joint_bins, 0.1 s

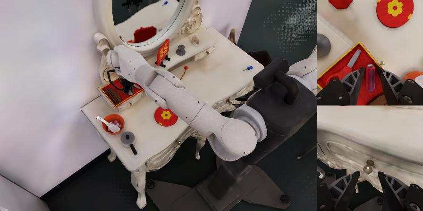R joints -54 -11 -30 -119 49 -29 -43, 219 -230 80, 74 27 -61, 34 -94 0, 41. L joints -13 -76 67 -37 -52 -38 -66, 563 235 246, -6 -7 -100, -75 66 0, 28. Camera -124 614 1357, 41 -33 -85, -63 -77 0

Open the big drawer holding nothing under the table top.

129 125 128 130 130 128 128 125 128 128 128 128 128 128 128 88
